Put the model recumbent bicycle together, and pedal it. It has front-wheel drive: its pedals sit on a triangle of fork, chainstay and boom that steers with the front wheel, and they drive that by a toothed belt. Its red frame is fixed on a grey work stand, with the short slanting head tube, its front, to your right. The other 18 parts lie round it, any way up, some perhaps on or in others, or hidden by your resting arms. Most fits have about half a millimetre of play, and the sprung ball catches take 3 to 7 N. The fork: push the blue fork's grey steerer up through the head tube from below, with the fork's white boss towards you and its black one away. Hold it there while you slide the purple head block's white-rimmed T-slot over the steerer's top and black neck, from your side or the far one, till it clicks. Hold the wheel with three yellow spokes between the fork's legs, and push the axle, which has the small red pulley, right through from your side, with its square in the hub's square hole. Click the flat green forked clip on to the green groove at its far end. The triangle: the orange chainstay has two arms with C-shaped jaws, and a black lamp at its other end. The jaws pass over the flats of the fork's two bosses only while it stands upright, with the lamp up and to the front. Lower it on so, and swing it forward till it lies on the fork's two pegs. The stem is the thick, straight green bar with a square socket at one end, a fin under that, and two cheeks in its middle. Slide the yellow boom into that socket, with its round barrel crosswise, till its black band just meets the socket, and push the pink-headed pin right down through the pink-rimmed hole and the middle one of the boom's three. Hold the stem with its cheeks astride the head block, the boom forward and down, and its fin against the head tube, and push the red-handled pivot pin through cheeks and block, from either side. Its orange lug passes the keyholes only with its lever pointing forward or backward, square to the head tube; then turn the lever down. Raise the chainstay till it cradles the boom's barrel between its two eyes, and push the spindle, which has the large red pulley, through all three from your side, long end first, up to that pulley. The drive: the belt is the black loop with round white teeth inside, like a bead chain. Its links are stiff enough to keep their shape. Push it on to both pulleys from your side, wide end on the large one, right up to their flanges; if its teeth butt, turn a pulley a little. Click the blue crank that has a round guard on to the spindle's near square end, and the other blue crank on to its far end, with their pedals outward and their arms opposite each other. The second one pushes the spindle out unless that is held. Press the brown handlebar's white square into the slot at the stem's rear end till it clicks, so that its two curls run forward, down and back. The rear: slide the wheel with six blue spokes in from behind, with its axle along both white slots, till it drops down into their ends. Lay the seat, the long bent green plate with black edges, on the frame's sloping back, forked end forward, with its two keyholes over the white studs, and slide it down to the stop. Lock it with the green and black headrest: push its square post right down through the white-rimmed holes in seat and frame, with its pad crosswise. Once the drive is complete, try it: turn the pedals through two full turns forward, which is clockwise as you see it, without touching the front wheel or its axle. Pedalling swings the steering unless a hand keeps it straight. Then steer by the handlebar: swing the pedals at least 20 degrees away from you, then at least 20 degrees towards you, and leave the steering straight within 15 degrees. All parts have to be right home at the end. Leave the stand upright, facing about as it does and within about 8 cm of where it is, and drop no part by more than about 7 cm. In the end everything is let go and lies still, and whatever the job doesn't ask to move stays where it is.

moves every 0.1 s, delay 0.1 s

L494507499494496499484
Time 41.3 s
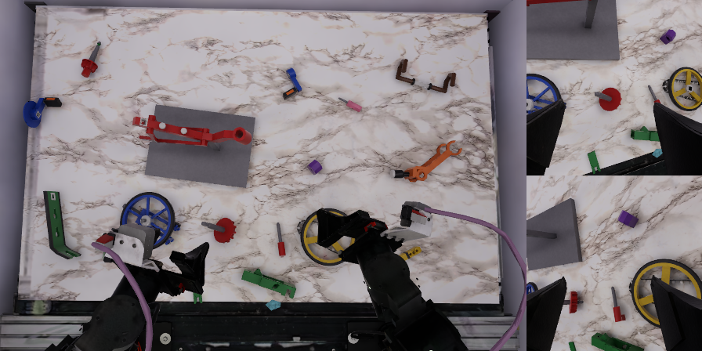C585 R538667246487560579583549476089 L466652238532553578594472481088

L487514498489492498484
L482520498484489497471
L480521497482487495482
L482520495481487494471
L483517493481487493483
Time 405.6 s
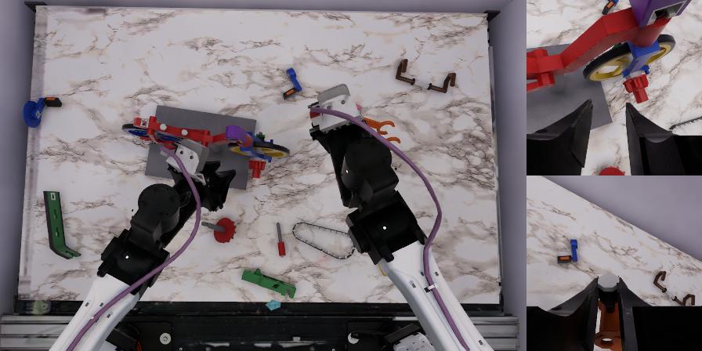C585 R532650298486529595591465524019 L484672271553543573584467458030

R487441493523508531490
R488442492522507532490
R488443490521507532490
R489444488521506533490
R491445487520505534490
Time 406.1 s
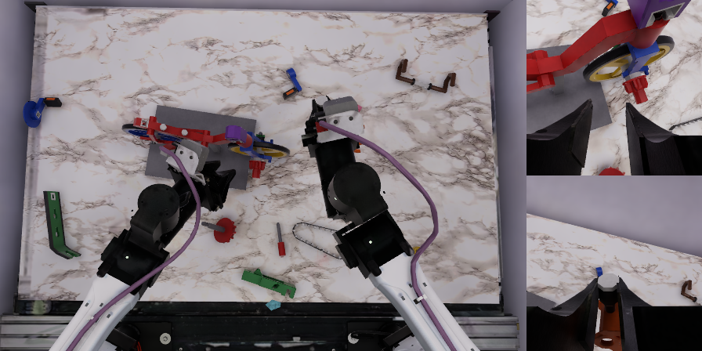C585 R525643296486514598598485516019 L484672271554543573584467458030

R493448486519505534490
R495449485519505534490
R496451484518504535490
R496454483518504535490
R498457484517504535490
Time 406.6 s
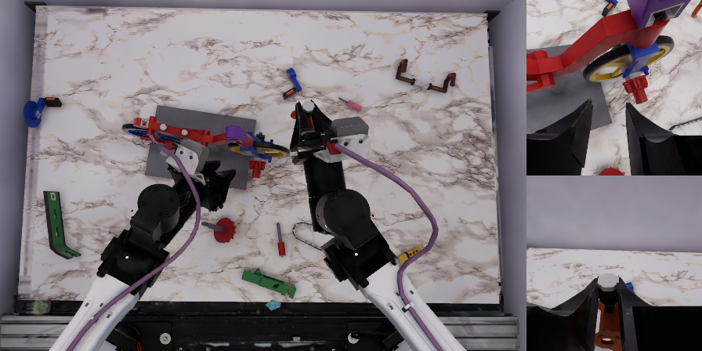C585 R518638292487499599598515513019 L484672271554542573584467458030

R500459484516504535490
R503463485515504532490
R506467487513503528490
R507470489512503525490
R508473490511503523490
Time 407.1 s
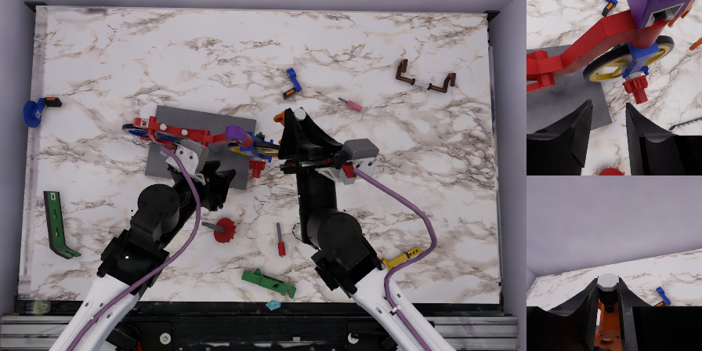C585 R515635289492490599592537511019 L484672271554542573584467458030

R508478490511503522490
R507483490510503521490
R508489492509504520490
R508493494508504519490
R508494496507503516490
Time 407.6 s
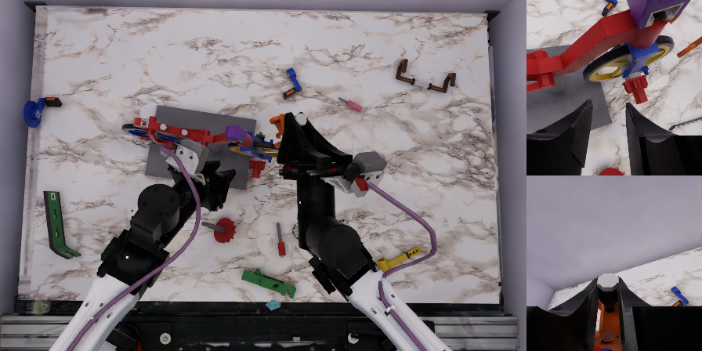C585 R515635286498484599585552510019 L484672271554542573584467458030

R508497498506503513490
R508497498505503511490
R508497498505503510490
R508498498505503509490
R508499498504502509490
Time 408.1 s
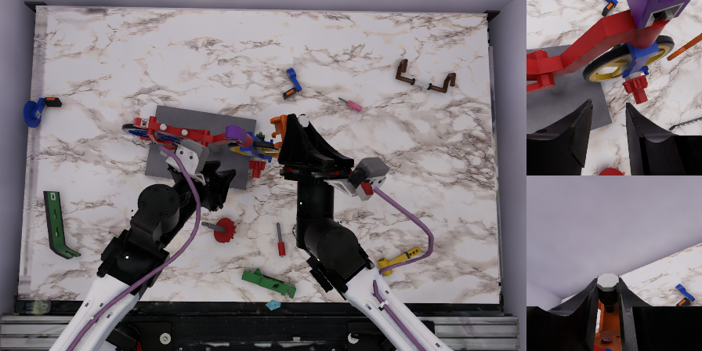C585 R517638286502484599581558508019 L484672271554542573584467458030

R507500499504502508490
R506497498505502508490
R506494499505502507490
R506493498505501506490
R505491498505501506490
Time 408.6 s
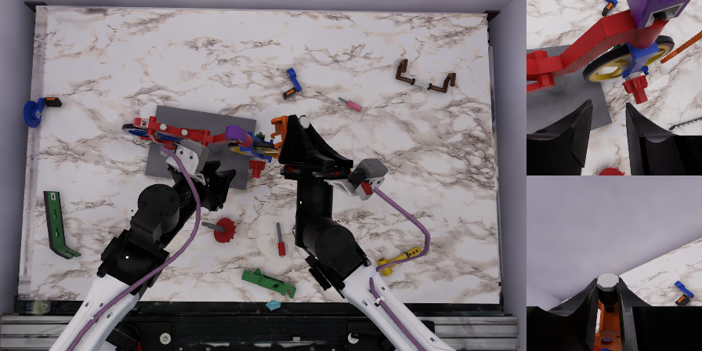C585 R517640287503485599580560506019 L484672271554542573584467458030

R505490497505501506490
R505490497505501506490
R505491498505501505490
R504491498504500504490
R503492499503500503490
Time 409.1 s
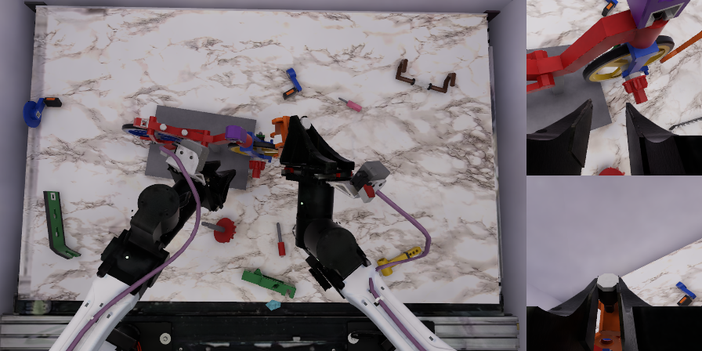C585 R518639286505482598578562507019 L484672271554542573584467458030

R502494500
R502496500
R502497500
R502498500
R501498500
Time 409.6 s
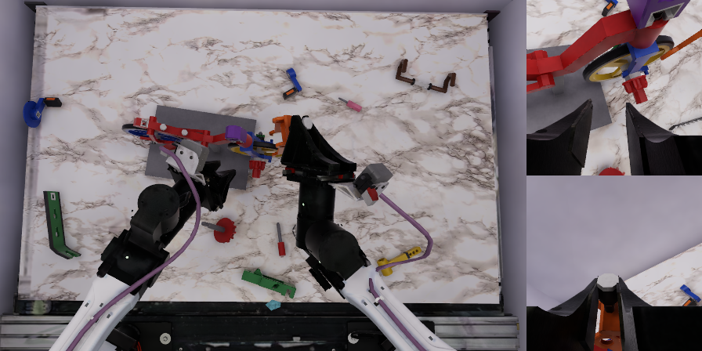C585 R518638286506481598577563508019 L484672271554542573584467458030

R501498500
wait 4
R497499499
R494499499
R491499500500499501490
R489499500
R486499500
R484499501
R483499502
R483502503
R483506503
R483507503
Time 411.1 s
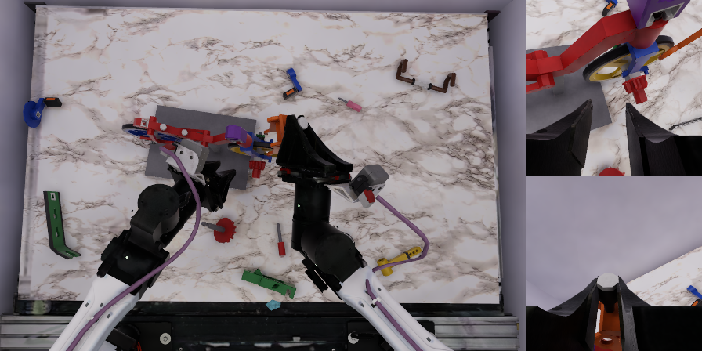C585 R515636286505480598576565509019 L484672271554542573584467458030

R485506503
R488505503
R490504503
R491504502
R491504502
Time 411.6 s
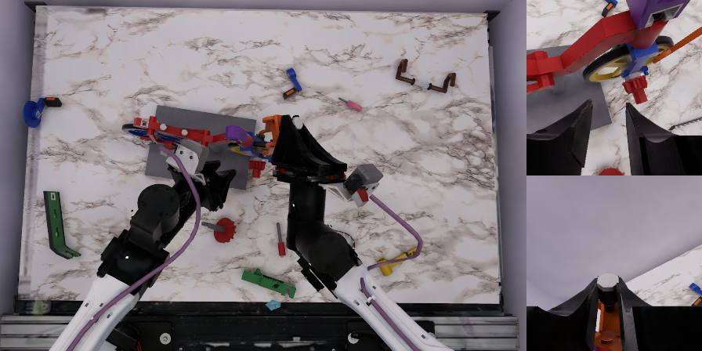C585 R514637286505480598576565509019 L484672271554542573584467458030

R491504502
R491504502
R494503501
R498501501
hold
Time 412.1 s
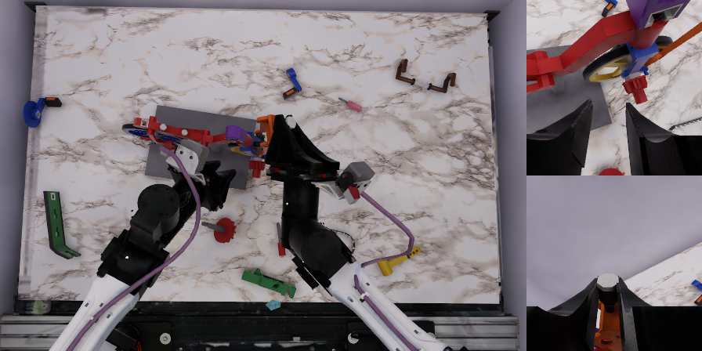C585 R512638286505481598576564509019 L484672271554542573584467458030

R501498500
R501498500
R501498500
R501498500
hold
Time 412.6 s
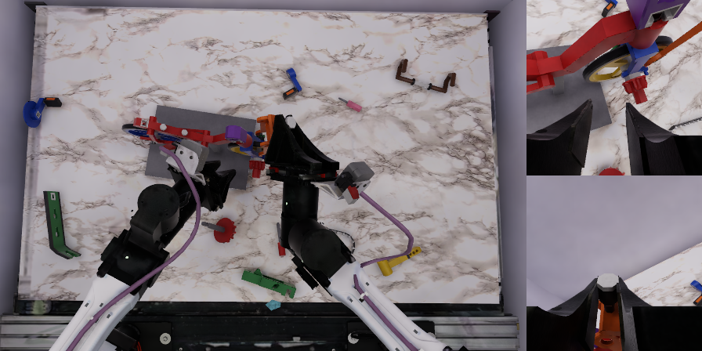C585 R512638286505481598576564509019 L484672271554542573584467458030

hold
R501499497500500501490
R501499494
R501499494
R501499494
R501499492500505501490
R501500490499511501490
R500500488499516501490
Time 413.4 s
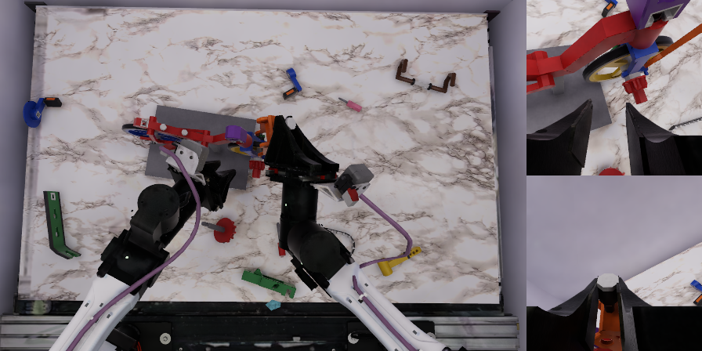C585 R512638285507481598576565507019 L484672271554542573584467458030

R500501489499520501490
R501503492499516501490
R503503493499512500490
R502502496499507500490
R500502499499504499490
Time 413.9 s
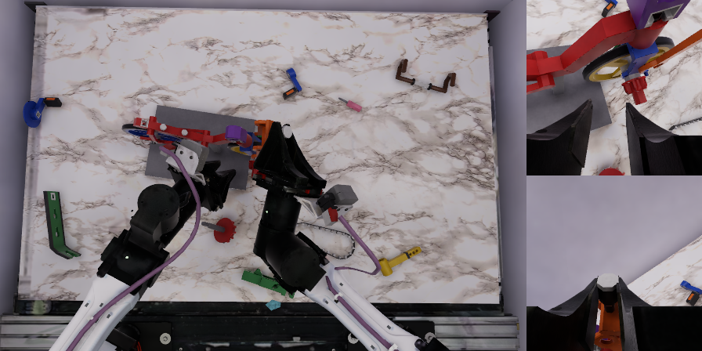C585 R511637282526481595575566493019 L484672271554542573584467458030

R497505501
R495509502
R495511502
R495512502
R496510502
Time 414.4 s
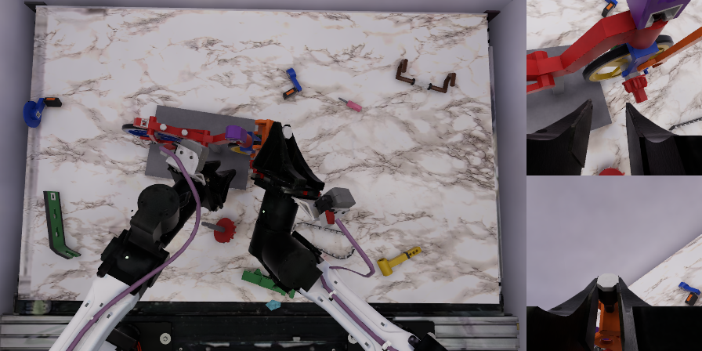C585 R510637282528481594575566492019 L484672271554542573584467458030

R496508502
R497507501
R497507501
R498506501
R497507502
R498506501
R498505501
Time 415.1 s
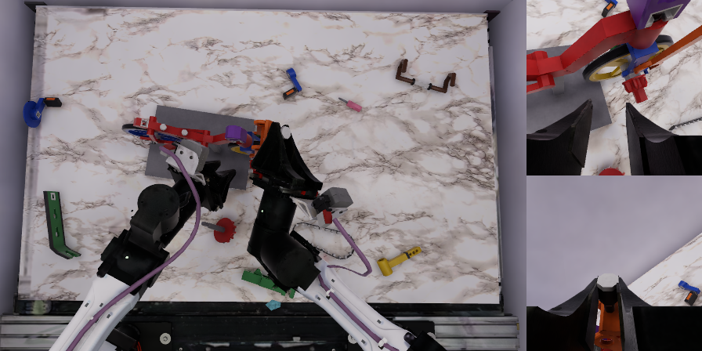C585 R510638282528481594575566492019 L484672271554542573584467458030

R498504501
R499503501
R499502501
R499502500
R499502500
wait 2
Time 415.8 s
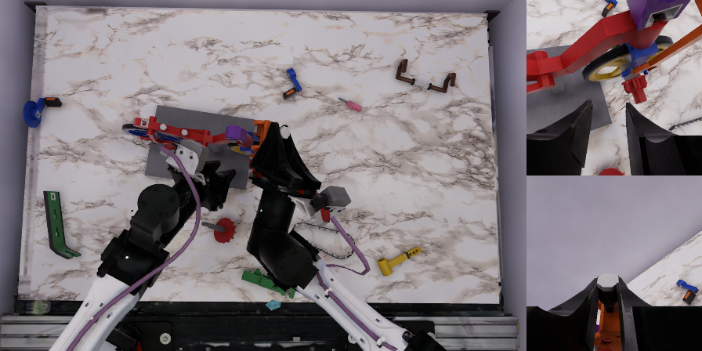C585 R510639283527481594575565491019 L484672271554542573584467458030

hold
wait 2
R500503500
R500506499
R500507499
R500509499
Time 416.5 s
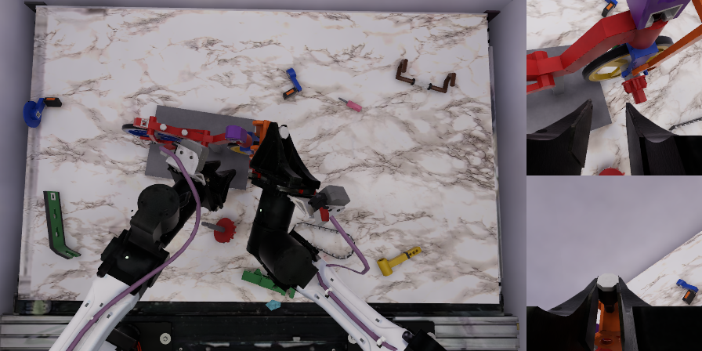C585 R509640283527481595576564491019 L484672271554542573584467458030

R501511499
R501511499
R501511499
R501511499
R501511499
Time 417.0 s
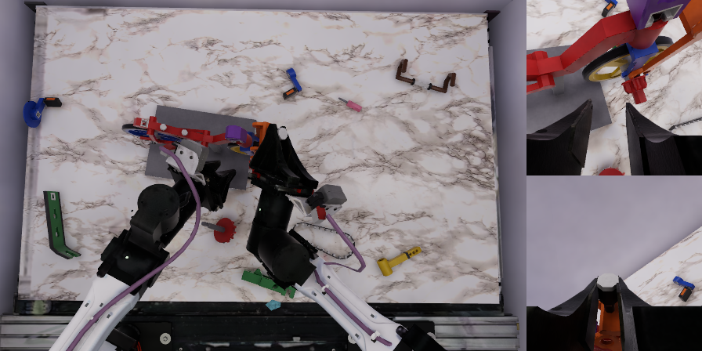C585 R509644283526482595577564491019 L484672271554542573584467458030

R502511499
R502511499
R502507498
R502507498
R503508499500501501490
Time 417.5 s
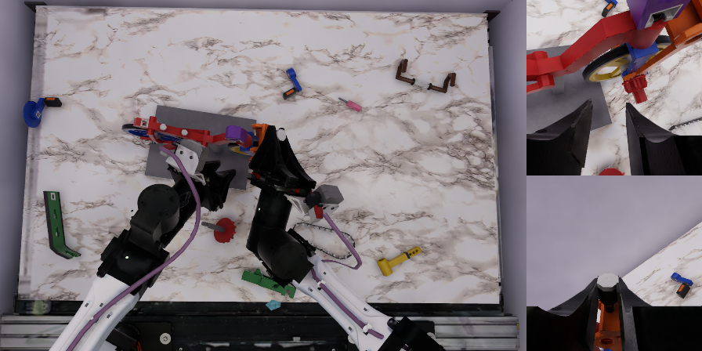C585 R509647283526482595577563491019 L484672271554542573584467458030

R502510499
R502511499499501500490
R503510499
R503509499
R503508499
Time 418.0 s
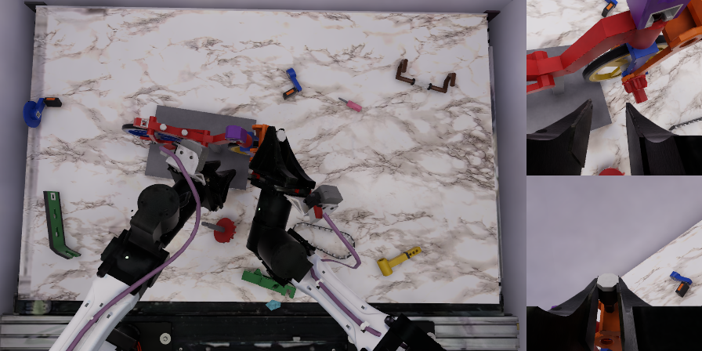C585 R509648283526482595577563491019 L484672271554542573584467458030

R503507499
R503507499
R503507499
R502507499
R502506500
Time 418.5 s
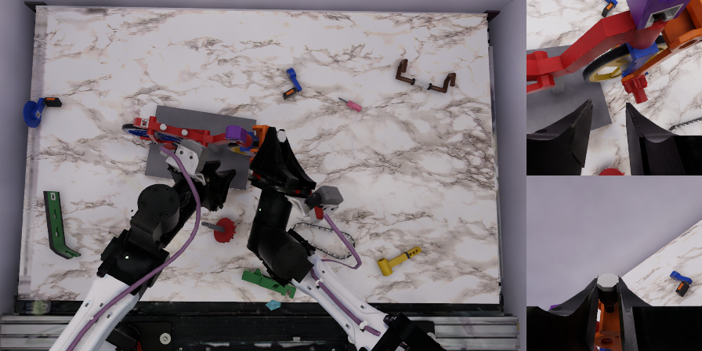C585 R509649283526482595576564491019 L484672271554542573584467458030

R501506500
R501506500
R501506500
R501505500
R501505500
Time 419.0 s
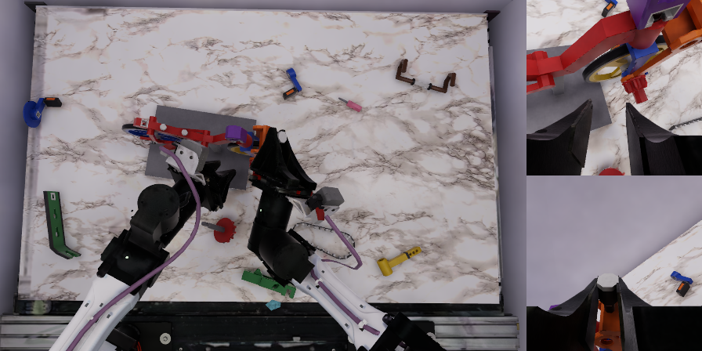C585 R509649283526481595576565492019 L484672271554542573584467458030

R500505500
R500505500
R500505500
R500505500
R500504500
R500504500
R500504500
R500504500
R500503500
R500500500500500500490
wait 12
R504500500501499503490
R508500500501499507490
R511501500501499510490
R512503500501499511490
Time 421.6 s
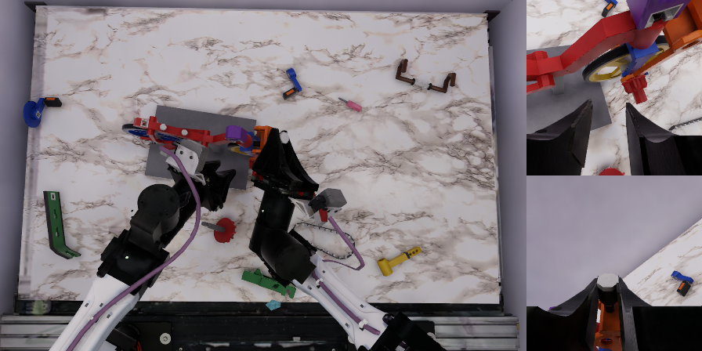C585 R511649282528482594573568492019 L484672271554542573584467458030

R514504500501499513490
R515505501501499514490
R520508500501499518490
R523511500501499522490
R525515499501499525490
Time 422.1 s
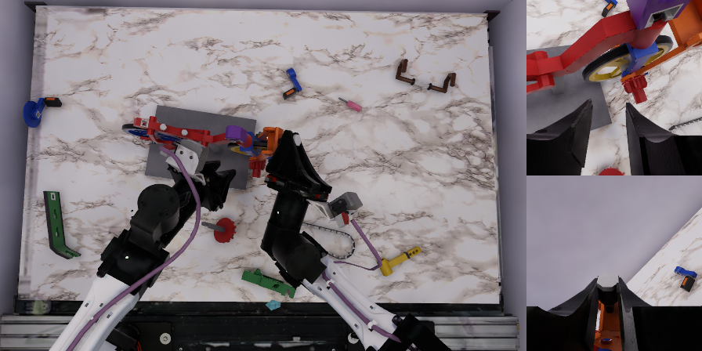C585 R518652281532485594557582494019 L484672271554542573584467458030

R526517499502499526490
R525519499502500527490
R523520499502500527490
R521522499502500527490
R520523498502500527490
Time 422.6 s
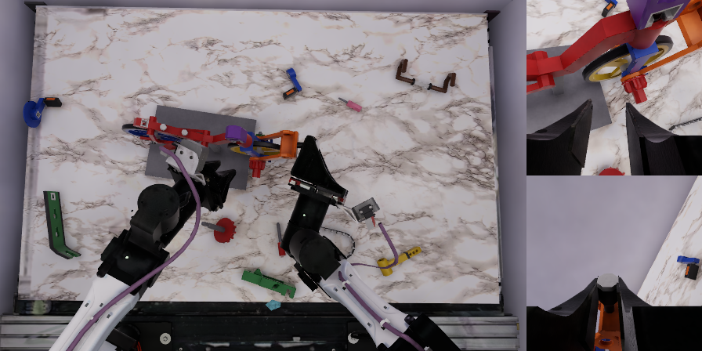C585 R527659280536492593529596497019 L484672271554542573584467458030

R517524498502500527490
R516525498502500527490
R513525499502500525490
R511523500502500523490
R507520501503499520490
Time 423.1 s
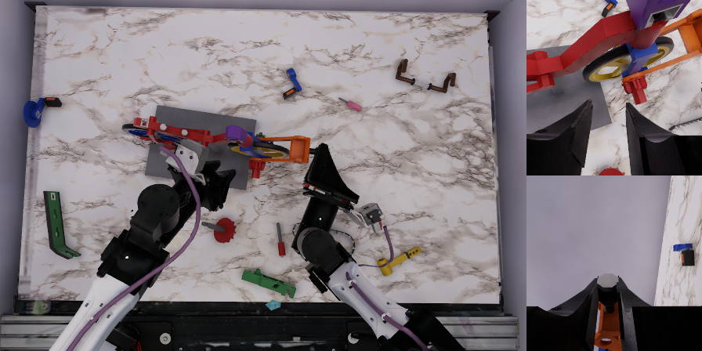C585 R533671278539502592493600501019 L484672271554542573584467458030

R504516502502499517490
R502512502502498514490
R501509503501498511490
R500505503501498507490
R500504503501498507490
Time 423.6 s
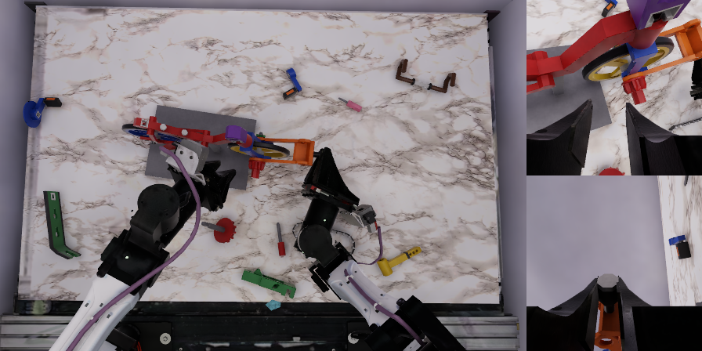C585 R535677278539507592476597503019 L484672271554542573584467458030

R500504503501498507490
R500505503501498507490
R500503504501498506490
R499500504501498504490
R499498504
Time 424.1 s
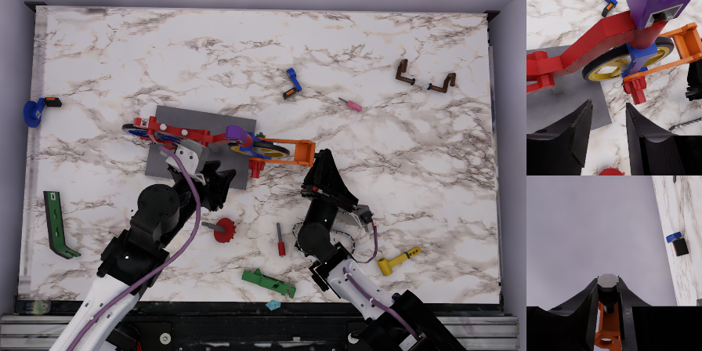C585 R535680278539509592468595504019 L484672271554542573584467458030

R499496503
R499496503
R499496503
R499496503
R499495502
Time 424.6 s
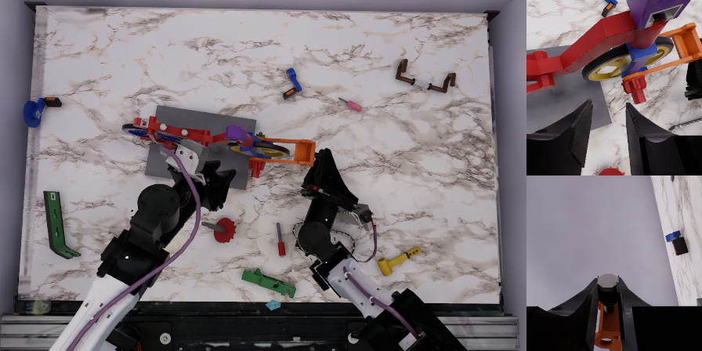C585 R535680278538509592467594504019 L484672271554542573584467458030

R499495502
R499495501
R499496501
R499496501
R499496501
R499496500
R499496500
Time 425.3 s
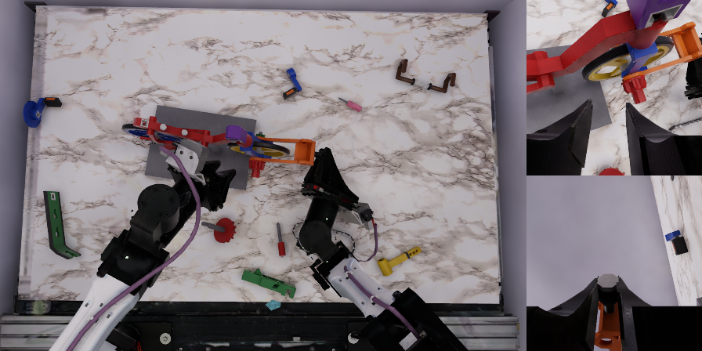C585 R535680278537509592467594504019 L484671271554542573584467458030

R499496501
R500497501
R500497501
R499498501
R499498500
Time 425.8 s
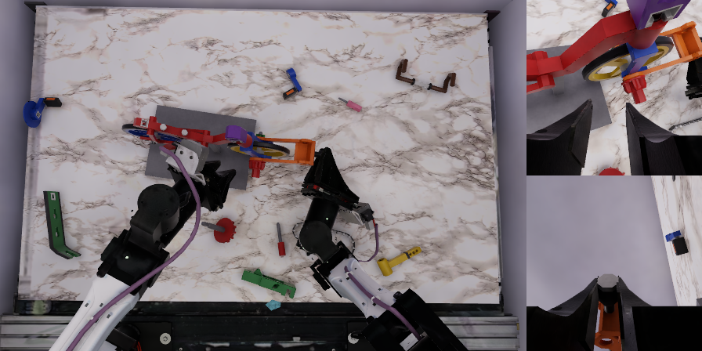C585 R536680278537509592468595503019 L484671271554542573584467458030

R499498501
R500498501
R500498501
R500498501
R499498500
R500498500
R500498500501500501516 L506503491499506505505
R501498501501500501516 L511507482498511509505
R508502497500500500515 L515509474498515513509
R516502494 L517509470498518515505
R530504493501501502500 L516510469499519516509
R541503493501501501500 L515509469499520516505
